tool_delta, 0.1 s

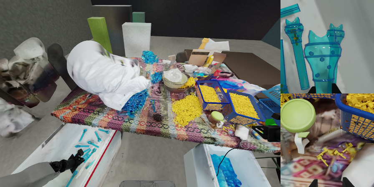R 656 521 229, 0 71 71, 100 0 0, 22. L -461 911 139, 31 88 36, 75 1 -66, 14. Base. Camera 715, 0 72 69, 100 0 0

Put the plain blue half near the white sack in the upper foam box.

R500500500500500500499 L498500506500500500486
